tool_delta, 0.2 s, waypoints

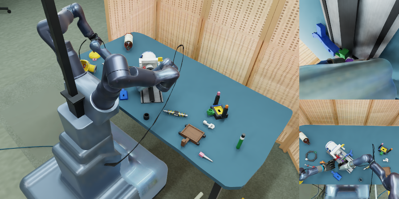R -3 953 1138, 41 68 61, -81 58 -9, 15, tips -9 94 113, -27 109 145, -30 77 98, -43 78 81, -58 81 72. L -52 912 1193, 99 -11 1, 11 99 4, 19, tips -3 93 113, 15 111 146, 17 78 90, 32 83 76, 51 85 69. Camera 994, 1 69 72, 100 -1 0

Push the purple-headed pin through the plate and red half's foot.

R500500500500500500485t500500500i500500500r500500500 L499500500500498499505t500500501i500500500
